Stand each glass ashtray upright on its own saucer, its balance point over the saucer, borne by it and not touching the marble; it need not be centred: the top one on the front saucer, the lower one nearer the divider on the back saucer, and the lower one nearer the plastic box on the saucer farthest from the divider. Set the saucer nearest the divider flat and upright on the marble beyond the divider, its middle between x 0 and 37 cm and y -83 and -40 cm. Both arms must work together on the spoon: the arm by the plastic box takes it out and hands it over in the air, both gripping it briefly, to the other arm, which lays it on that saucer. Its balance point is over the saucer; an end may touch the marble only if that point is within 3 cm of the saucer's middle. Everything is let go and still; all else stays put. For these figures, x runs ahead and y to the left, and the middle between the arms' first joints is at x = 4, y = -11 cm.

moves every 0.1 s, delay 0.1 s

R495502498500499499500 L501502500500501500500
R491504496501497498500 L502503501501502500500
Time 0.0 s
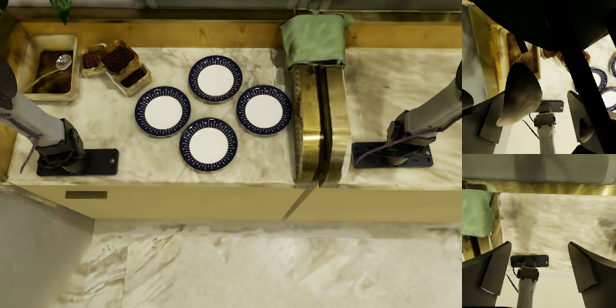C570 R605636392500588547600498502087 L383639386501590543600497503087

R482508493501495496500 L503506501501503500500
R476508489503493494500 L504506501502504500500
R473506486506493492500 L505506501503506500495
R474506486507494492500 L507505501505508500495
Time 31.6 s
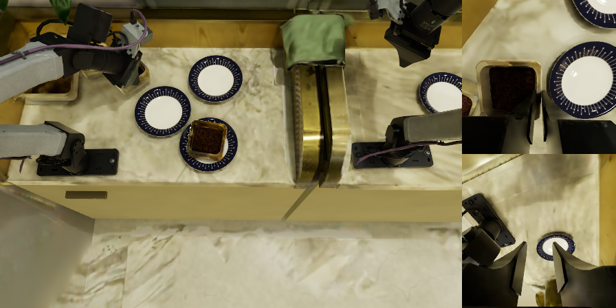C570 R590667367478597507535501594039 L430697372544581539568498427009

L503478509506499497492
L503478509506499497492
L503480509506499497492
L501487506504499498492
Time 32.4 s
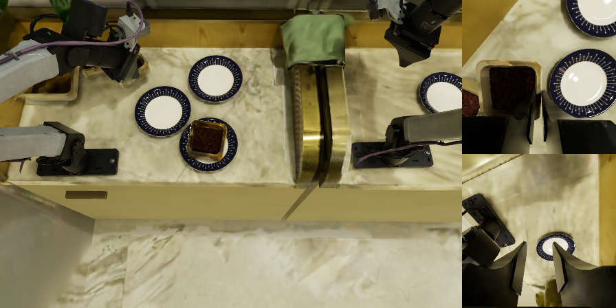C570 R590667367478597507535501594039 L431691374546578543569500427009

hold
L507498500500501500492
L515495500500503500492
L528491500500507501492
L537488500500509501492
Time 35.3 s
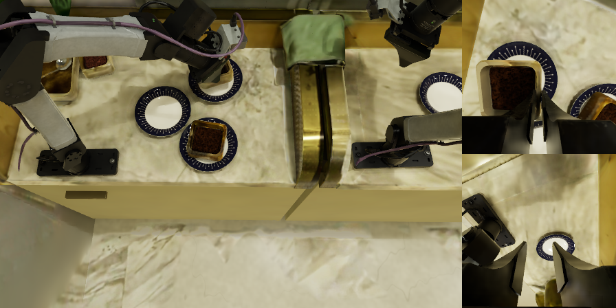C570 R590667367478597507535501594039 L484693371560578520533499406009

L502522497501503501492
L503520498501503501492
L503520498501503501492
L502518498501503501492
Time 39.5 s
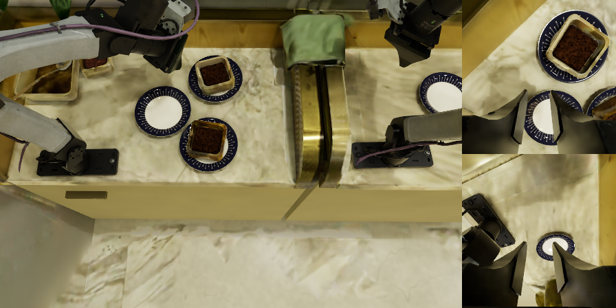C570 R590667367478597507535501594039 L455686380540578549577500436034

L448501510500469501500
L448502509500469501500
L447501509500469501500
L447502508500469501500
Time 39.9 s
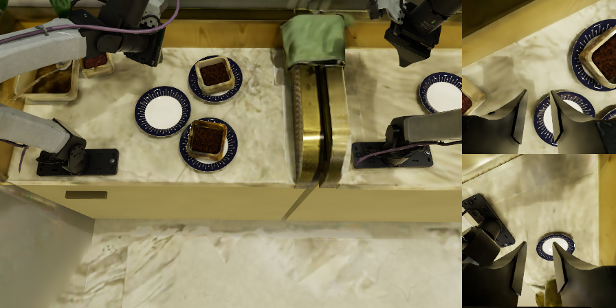C570 R590667367478597507535501594039 L441687385525578558592500460034

L447502507500469501500
L448502507500470501500
L449502506500470501500
L463500502500478501500
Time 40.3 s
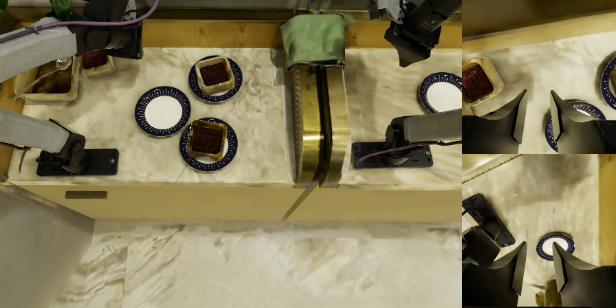C570 R590667367478597507535501594039 L427689389509578562599500486034

L465501500500479501500
L467501500500481501500
L466502500500480502500
L472501499500484502500
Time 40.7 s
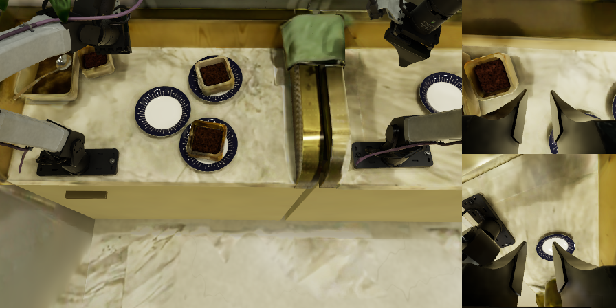C570 R590667367478597507535501594039 L418689392498578563600499504034

L477501497499486502500
L478502497499487502500
L478502497498487502500
L479503497498488502500
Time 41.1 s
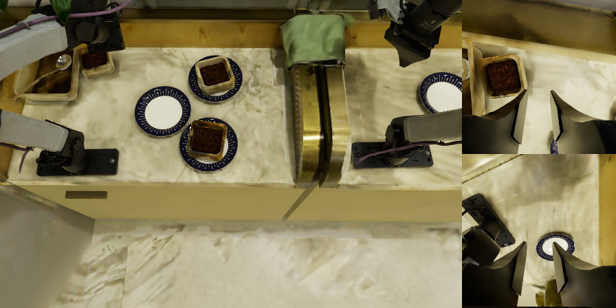C570 R590667367478597507535501594039 L413689393492577563599499514034

L481503496498489502500
L484503496498490502500
L485503496498491503500
L484504496498490503500
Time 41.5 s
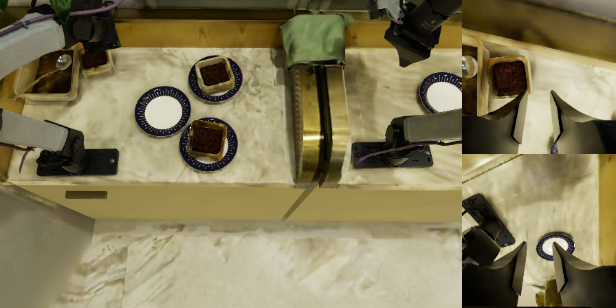C570 R590667367478597507535501594039 L410689394489577563598498520034

L484504496498490503500
L486503496498492503500
L489503496498493502500
L490502496498494502500
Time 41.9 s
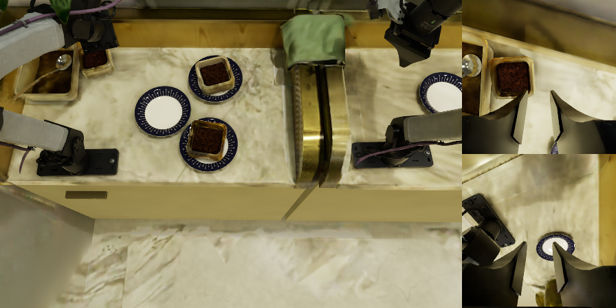C570 R590667367478597507535501594039 L409690394486577562597499523034

L491502496498494502500
L491502495498495502500
L493502496498496502500
L495501497498497502500
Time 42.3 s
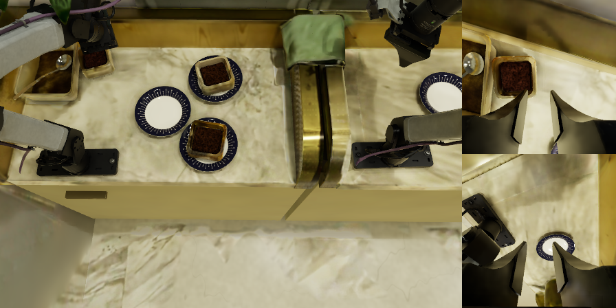C570 R590667367478597507535501594039 L407690394484577561597500526034

L497500498
hold
L500497501
L501496503
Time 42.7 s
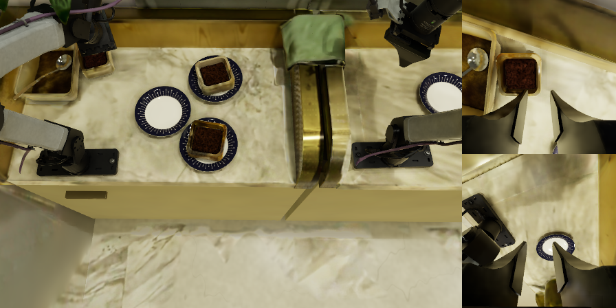C570 R590667367478597507535501594039 L406691392481578559596502529034

L502496503
L502496503
L501498502
hold
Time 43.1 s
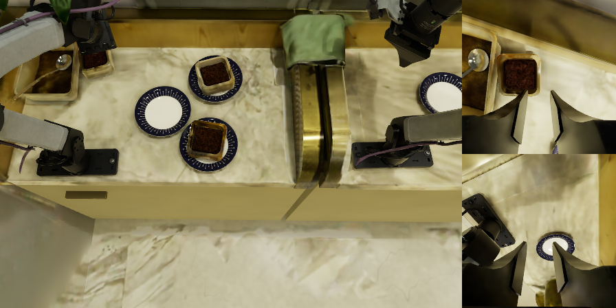C570 R590667367478597507535501594039 L406690393481578559596502529034

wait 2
L499505504
L496511506
L494519509
L494524511
L498526508502502499500
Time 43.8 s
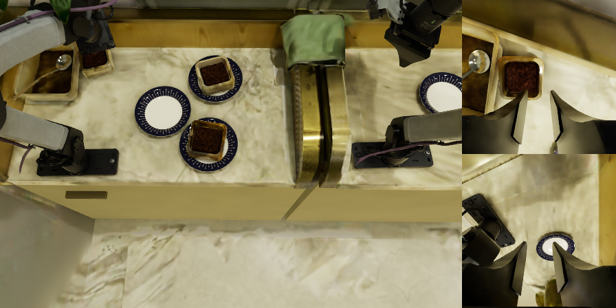C570 R590667367478597507535501594039 L404693394479578558595502531034

L501525505502504499500
L503519505502504499500
L503516505502504499500
L503514503502504498500
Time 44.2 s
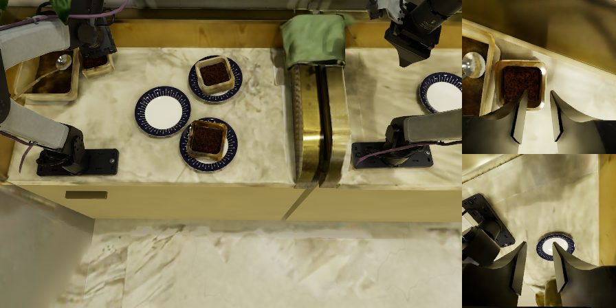C570 R590667367478597507535501594039 L403699395478578558595503532034

L503513501501504499500
L503512500501504499500
L504511500501504499500
L504510499500504499486
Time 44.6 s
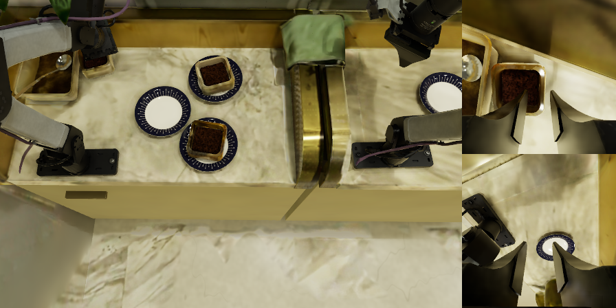C570 R590667367478597507535501594039 L403700396478577559595502532034

L503509498500504499486
L503509498500504499491
L504508498500504499500
L503508498499504499500
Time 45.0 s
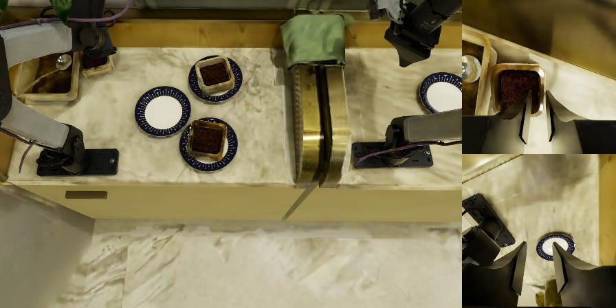C570 R590667367478597507535501594039 L403701396478577560595502532021

L503507498499503499500
L503504500500503499479
L502502500500501499479
L500501500500501500491
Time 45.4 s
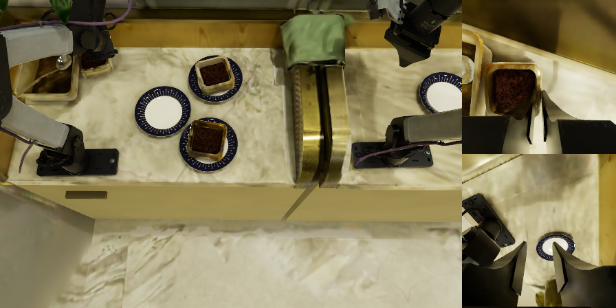C570 R590667367478597507535501594039 L404702396481578560596501529009

L499501499500500500492
L499501499500500500492
hold
L499495501
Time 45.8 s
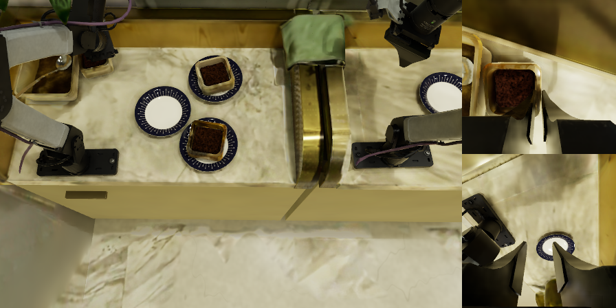C570 R590667367478597507535501594039 L404702396482577561596501528009

L499489504
L499479503
L500470503
L500459502
L499447503
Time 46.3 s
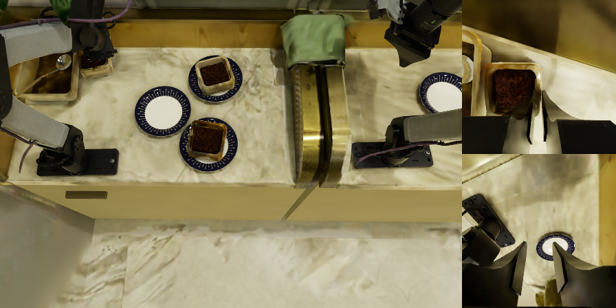C570 R590667367478597507535501594039 L404702395483580558596501527009

L497446503505498501492
L496449502505498502492
L495462501504497502492
L495472500503497503492
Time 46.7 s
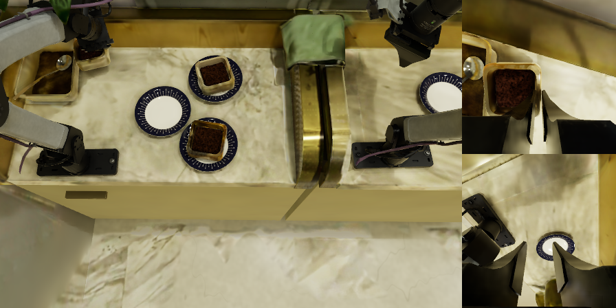C570 R590667367478597507535501594039 L405692396484580558596500526009

L495476501504497502492
L495476503504497502492
L495476504505497503492
L495475504505497503492
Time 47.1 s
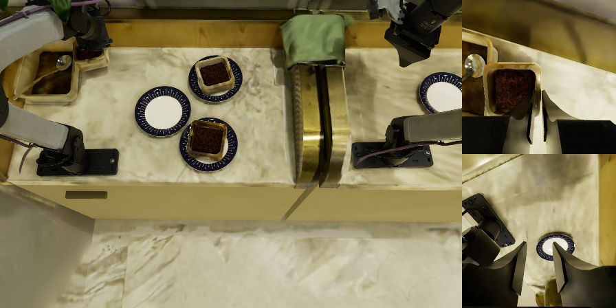C570 R590667367478597507535501594039 L405692395485581556597500526009

L495478505506497502492
L494484504505497502492
L495493502503498502492
L499499502
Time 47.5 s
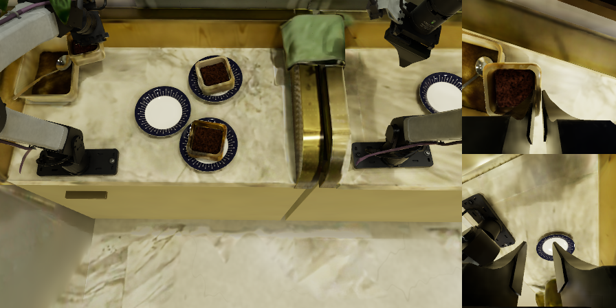C570 R590667367478597507535501594039 L404686396482578560596501528009

L502500502
L502500502
L502500502
L502500502
L503500502
L502500502
L502500502
L502500502
L502500502
L502500502
L502500502
L502500502
L502500502
L502500502
L502500502
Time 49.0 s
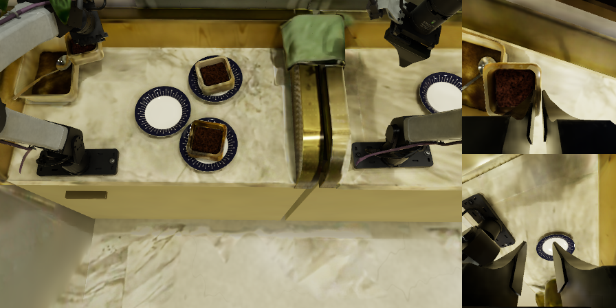C570 R590667367478597507535501594039 L403686396480578560596502529009

hold
hold
hold
hold
